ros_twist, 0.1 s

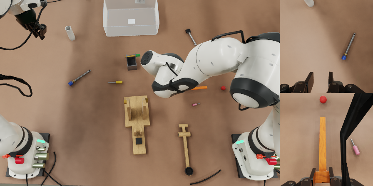R 304 -224 47, 0 -57 -82, -99 -9 6, 26. L 426 446 332, 0 -1 -100, -42 -91 1, 30. Camera -239 -15 1154, 42 1 -91, 0 -100 -1

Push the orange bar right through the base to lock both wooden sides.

right_twist: {linear: {x: -0.018, y: -0.036, z: 0.086}, angular: {x: 0.08, y: 0.40, z: 0.53}}
right_gripper: {position: 0.000}
left_twist: {linear: {x: 0.000, y: 0.000, z: 0.000}, angular: {x: 0.00, y: 0.00, z: 0.00}}
left_gripper: {position: 0.030}
